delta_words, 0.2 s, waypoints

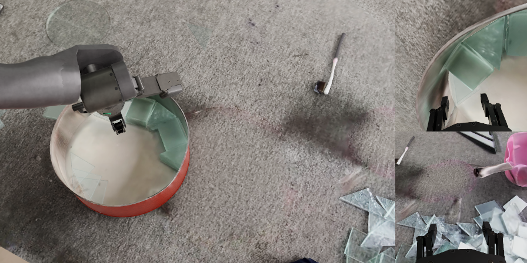R 452 679 148, 17 56 81, 98 2 -21, 72. L -174 783 415, -13 94 32, 34 34 -88, 53. Camera 826, 0 90 43, 100 0 0

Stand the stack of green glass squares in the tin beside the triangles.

L left 10 up 41 near 6 tipnear 3 cw 5 tipright 1 close 1
